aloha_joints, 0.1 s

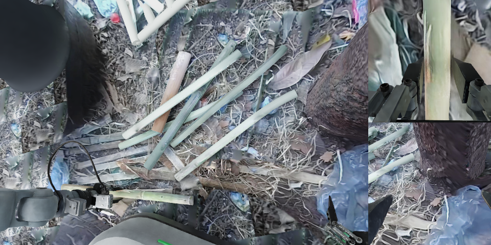R joints -121 49 42 113 34 -3 -8, 292 -330 210, 76 23 -60, 27 -96 -3, 101. L joints 44 -17 76 -97 -18 5 -4, 56 315 14, 6 -29 -95, -97 -23 0, 31. Camera 334 -112 851, 4 30 -95, 25 -92 -28
[0.770, -0.290, 1.320, -1.691, -0.310, 0.095, -0.070, 0.30, -2.104, 0.853, 0.733, 1.973, 0.589, -0.048, -0.136, 1.00]

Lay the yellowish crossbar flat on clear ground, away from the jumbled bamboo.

[0.775, -0.295, 1.322, -1.680, -0.310, 0.087, -0.075, 0.56, -2.104, 0.853, 0.733, 1.973, 0.589, -0.048, -0.136, 1.00]
